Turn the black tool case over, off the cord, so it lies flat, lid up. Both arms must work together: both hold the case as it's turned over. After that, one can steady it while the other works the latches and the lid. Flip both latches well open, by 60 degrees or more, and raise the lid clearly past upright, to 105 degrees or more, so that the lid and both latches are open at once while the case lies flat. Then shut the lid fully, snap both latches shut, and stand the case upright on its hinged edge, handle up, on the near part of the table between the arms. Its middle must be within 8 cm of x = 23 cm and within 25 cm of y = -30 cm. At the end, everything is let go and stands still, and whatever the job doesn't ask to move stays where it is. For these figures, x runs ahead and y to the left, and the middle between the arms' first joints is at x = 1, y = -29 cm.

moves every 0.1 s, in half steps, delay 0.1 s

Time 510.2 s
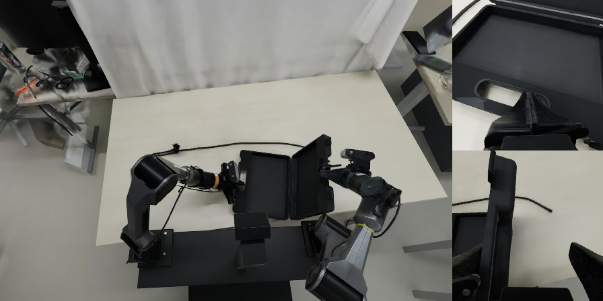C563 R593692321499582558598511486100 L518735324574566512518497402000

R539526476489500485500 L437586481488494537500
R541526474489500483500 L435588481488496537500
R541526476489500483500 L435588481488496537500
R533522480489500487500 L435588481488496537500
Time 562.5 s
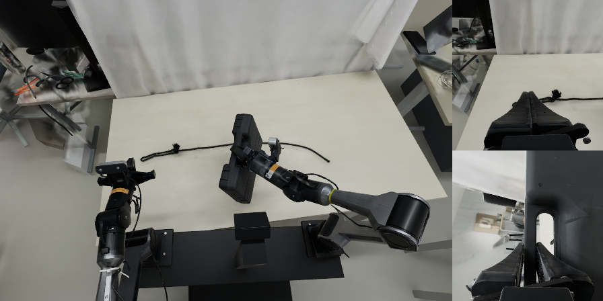C563 R505677335424520562528596503015 L425679327488543590599499514000

R415444482506490538490
R415448478506490538490
R423446478506492536490
R423450480508494538490
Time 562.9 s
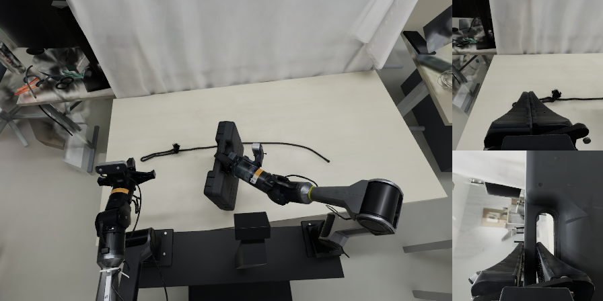C563 R492681330419517556521598500015 L425679327488543590599499514000

R421452484508496540490
R444444491510498537490
R448446495512500539490
R446452497514500541490
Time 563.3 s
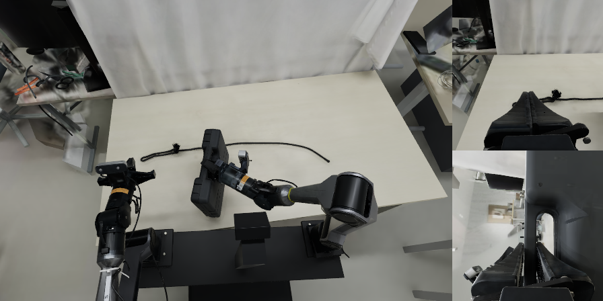C563 R482686327416513553515599499015 L425679327488543590599499514000

R458446502514502537490
R476454501511502529490
R490460501509502524490
R494466502509502520490
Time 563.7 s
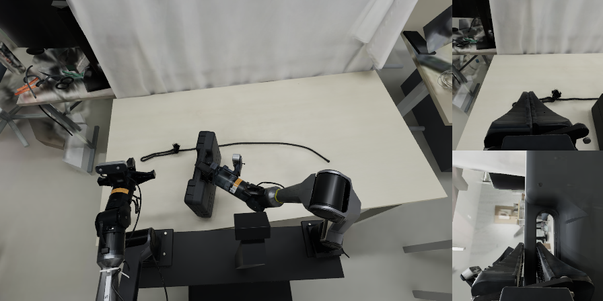C563 R477689327416507554508600500015 L425679327488543590599499514000

R494476500507500516490
R494482498505500512490
R496488498506500508490
R496494496504500506490
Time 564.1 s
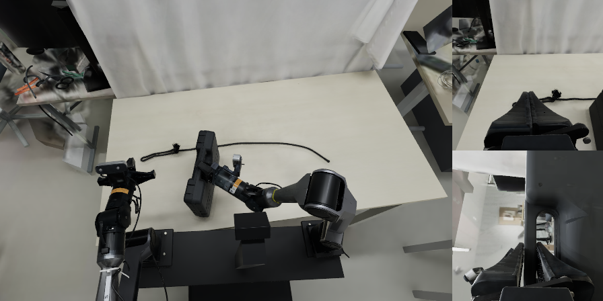C563 R476689328416503555504600500015 L425679327488543590599499514000

R496498496
R496504496504500502490
R498510496
R498512496502498500490
